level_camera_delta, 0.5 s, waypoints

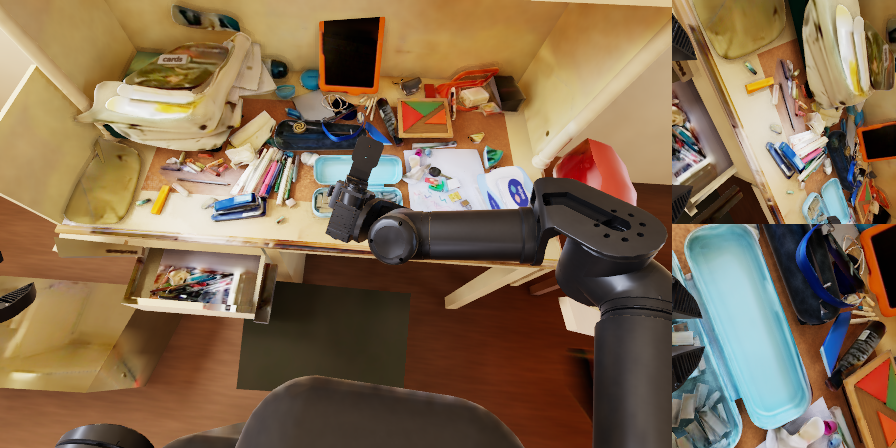R 41 658 382, 8 77 63, 95 14 -29, 22. L -510 513 150, 48 59 66, 83 -4 -56, 94. Camera 714, 0 91 41, 100 0 0

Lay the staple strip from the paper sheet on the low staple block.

R502526497500499502501
